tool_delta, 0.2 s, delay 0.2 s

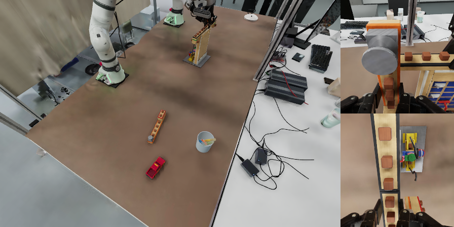R 269 568 1204, 16 96 23, -82 0 57, 31. L 293 596 1326, 70 51 -50, -58 -1 -82, 31. Camera 850, -1 82 58, 100 1 0

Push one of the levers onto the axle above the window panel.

R503501508499502500469 L504499507500500500469
